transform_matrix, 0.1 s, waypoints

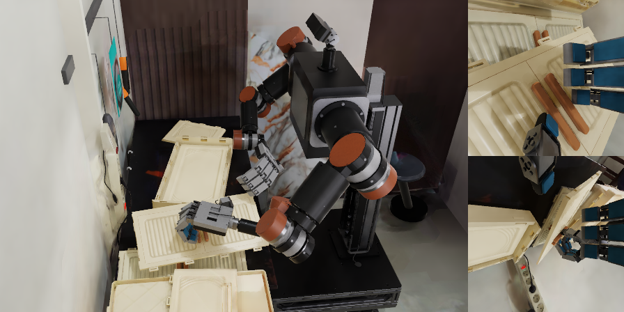R 274 82 149, 77 22 -59, -32 -67 -67, 68, tips -99 -55 142, -118 -139 144, -91 -155 141, -63 -170 138. L 483 250 118, 19 -16 -97, 96 22 15, 21, tips -100 65 136, -99 116 135, -60 109 119, -32 119 108. Camera 501 1559 1322, -9 -82 -56, -99 11 0
right matrix: 0.543 -0.324 0.775 0.274 -0.710 -0.671 0.216 0.082 0.449 -0.667 -0.594 0.149; gripper: 0.068; thumb: -0.099 -0.055 0.142; index: -0.118 -0.139 0.144; middle: -0.091 -0.155 0.141; ring: -0.063 -0.170 0.138
left matrix: -0.188 0.963 0.191 0.483 0.962 0.220 -0.164 0.250 -0.200 0.153 -0.968 0.118; gripper: 0.021; thumb: -0.100 0.065 0.136; index: -0.099 0.116 0.135; middle: -0.060 0.109 0.119; ring: -0.032 0.119 0.108

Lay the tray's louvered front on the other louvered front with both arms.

right matrix: 0.538 -0.331 0.775 0.269 -0.715 -0.667 0.211 0.070 0.447 -0.667 -0.595 0.152; gripper: 0.071; middle: -0.090 -0.154 0.141
left matrix: -0.177 0.966 0.189 0.490 0.971 0.203 -0.124 0.265 -0.158 0.162 -0.974 0.108; gripper: 0.020; thumb: -0.100 0.066 0.136; index: -0.100 0.116 0.136; middle: -0.060 0.110 0.119
